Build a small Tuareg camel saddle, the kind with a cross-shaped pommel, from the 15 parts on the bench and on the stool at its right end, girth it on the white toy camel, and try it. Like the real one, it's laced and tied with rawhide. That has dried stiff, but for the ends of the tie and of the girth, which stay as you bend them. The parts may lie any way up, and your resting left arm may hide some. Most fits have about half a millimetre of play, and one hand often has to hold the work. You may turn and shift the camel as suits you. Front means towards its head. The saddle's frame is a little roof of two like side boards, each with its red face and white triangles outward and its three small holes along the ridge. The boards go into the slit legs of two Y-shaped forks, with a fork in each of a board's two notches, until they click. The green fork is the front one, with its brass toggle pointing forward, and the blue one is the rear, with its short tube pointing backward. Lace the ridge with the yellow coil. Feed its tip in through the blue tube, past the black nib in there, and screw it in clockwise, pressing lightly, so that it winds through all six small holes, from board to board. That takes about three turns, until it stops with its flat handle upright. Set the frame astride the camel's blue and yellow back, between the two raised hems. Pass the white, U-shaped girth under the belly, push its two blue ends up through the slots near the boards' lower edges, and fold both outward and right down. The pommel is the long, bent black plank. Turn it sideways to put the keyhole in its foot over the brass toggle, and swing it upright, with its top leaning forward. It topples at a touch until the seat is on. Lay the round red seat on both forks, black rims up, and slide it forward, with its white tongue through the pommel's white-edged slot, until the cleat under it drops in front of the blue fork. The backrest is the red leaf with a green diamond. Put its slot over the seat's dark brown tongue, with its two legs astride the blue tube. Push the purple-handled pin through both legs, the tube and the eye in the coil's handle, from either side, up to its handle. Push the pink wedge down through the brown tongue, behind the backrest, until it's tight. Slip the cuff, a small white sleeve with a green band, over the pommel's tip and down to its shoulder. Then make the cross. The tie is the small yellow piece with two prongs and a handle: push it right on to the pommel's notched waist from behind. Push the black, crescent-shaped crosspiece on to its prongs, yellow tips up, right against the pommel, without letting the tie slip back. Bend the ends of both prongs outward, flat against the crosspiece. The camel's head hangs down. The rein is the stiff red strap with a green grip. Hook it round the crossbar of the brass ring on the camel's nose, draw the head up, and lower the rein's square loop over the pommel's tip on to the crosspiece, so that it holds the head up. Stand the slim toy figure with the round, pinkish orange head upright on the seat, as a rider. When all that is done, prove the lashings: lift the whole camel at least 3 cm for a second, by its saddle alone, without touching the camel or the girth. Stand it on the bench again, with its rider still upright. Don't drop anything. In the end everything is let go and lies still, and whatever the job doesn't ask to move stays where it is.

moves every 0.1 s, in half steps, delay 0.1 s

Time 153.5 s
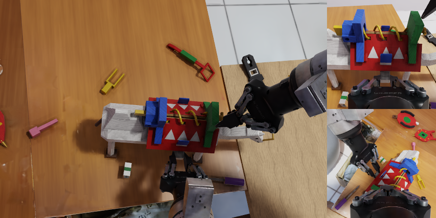C568 R546664303457590495436473573000e652605259 L537694300503570572600501495022e456649204

R451554496525460459500e403436561
R463558504519466464500
R470552504512474472500
R489530507505490485500
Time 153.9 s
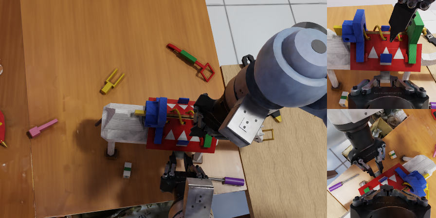C568 R538675303481598501416483551000e636597268 L537694300503570572600501495022e456649204

R497510503e486480506
R502500507e501480502
R503500505
hold
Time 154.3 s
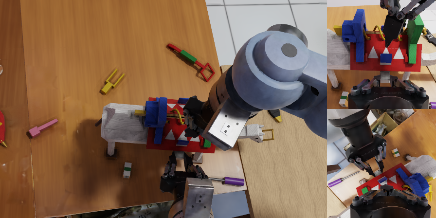C568 R537676303483599501415485550000e632595269 L537694300503570572600501495022e456649204

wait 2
R498508499
R498518499
R500524494498502499500
R499522489e497478503
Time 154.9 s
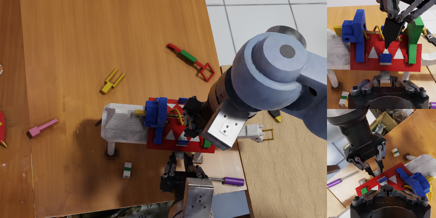C568 R537678303483598500415485551000e632595269 L537694300503570572600501495022e456649204

R497514482e501468504
R502506480 Le495492511
R500508471 Le494490513
R500512471
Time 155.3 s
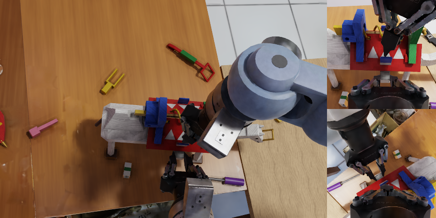C568 R537680300483598501416485552000e632592270 L537694300503570572600501495022e455649204

R501518475e502490501
R502524480e499488502 L498498499
R505524491 L498496499
R504524495
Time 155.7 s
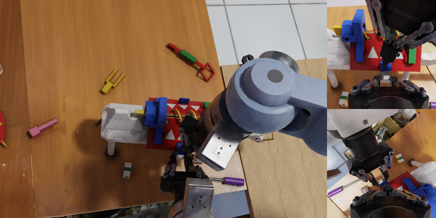C568 R536683297482598500416484551000e633591270 L537694299503570571600500495022e455648205

R503520497
R502518499 L500496500
R501514502 L500496500
R501516502 L500496500
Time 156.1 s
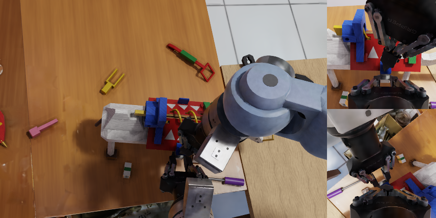C568 R536686296482598500416485551000e632592270 L537694299503570571600501495022e455648205

R503514503e495492503 L500496500e495492511
R505514506e495490503 L502496501e495492511
R509514511 L504496501
R509514511 L504496501
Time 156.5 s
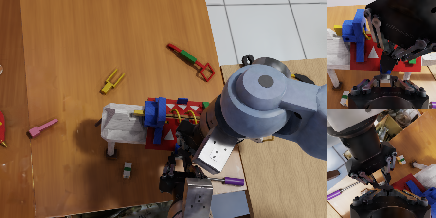C568 R535687296482598499415485551000e631591270 L536694299503570571600501495022e454647206

R509512511 L504496501
R509512511 L504494501
R509512511 L504494501
R509512511 L506494502
R511512512 L506494500
R511512512 L506494500
R511512512 L506494500
R511512512 L506494500
R511482512 L506496500
R511452512 L506498500
R509434511 L506502502
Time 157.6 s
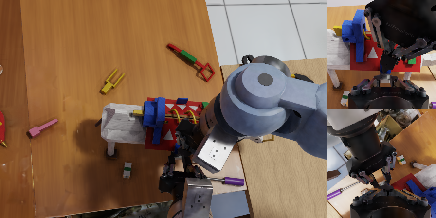C568 R537684297483599499415486551000e631589270 L536694299503570571600501495022e454647206

R499434525504500501500 L504502501
R500442542 L504502501
R501448552504502499500 L504502501
R500460563507502498500 L504502499
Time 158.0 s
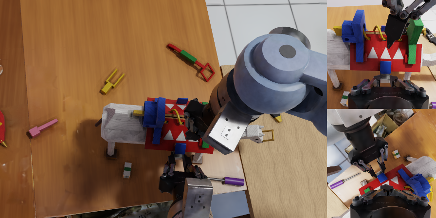C568 R537672304483599502416485551000e631583270 L536694299503570572600501495022e454647206

R501470567507500498500e474468505 L504502499
R503478561e476470503 L504502499
R504512556505502497500
R502546549507502498500
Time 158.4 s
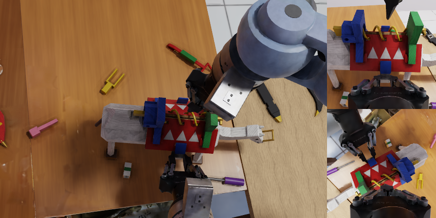C568 R537668316484599506416483551000e627580271 L537694300503570572600501495022e454647206

R505560541
R505546524
R503530511
R500522506
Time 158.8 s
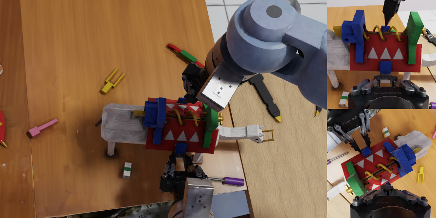C568 R538678321485599507416483551000e624584272 L537694300503570572600501495022e454647206

R501518511
R503512520
R501508523
R503510524
